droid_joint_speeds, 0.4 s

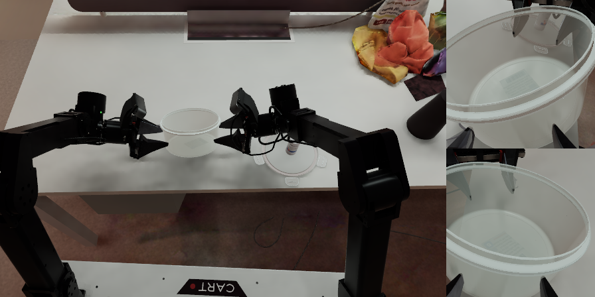R joints 20 122 81 -9 -62 -29, 409 -10 96, -1 93 -36, 94 -11 -31, 60. L joints 0 110 65 -17 65 41, 391 147 93, 17 -91 -38, -89 -31 33, 61. Camera -35 -19 793, 50 0 -87, 4 -100 2

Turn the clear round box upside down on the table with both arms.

[-0.02, 0.04, 0.03, 0.09, -0.20, 0.74, 0.32, 0.03, 0.08, 0.11, -0.14, 0.21, -0.53, 0.31]
